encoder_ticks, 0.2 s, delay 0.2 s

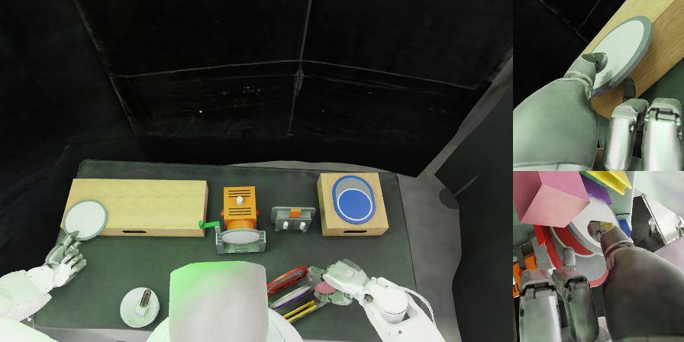R joints -55 -70 119 121 -117 -4 26, 269 -226 132, -1 47 -88, -92 -36 -18, 31, tips -49 -75 198, -46 -114 198, -26 -78 97, -6 -80 91, 13 -87 80. L joints 105 -69 -81 77 70 25 1, 403 505 83, 88 -47 0, 0 0 -100, 35, tips -47 75 196, -46 119 196, -25 78 97, -4 81 92, 15 85 82. Camera 48 -43 1220, 48 0 -88, 4 -100 2
1418,1249,3400,3429,722,2003,2339,31,-49,-75,198,-46,-114,198,-26,-78,97,-6,-80,91,13,-87,80,3237,1265,1127,2923,2845,2334,2057,35,-47,75,196,-46,119,196,-25,78,97,-4,81,92,15,85,82

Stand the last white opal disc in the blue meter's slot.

1418,1249,3400,3429,722,2003,2339,33,-48,-75,198,-46,-114,198,-26,-78,97,-6,-80,91,13,-87,80,3231,1269,1131,2918,2848,2335,2054,0,-39,89,189,-40,101,189,-25,78,97,-4,81,92,15,85,82
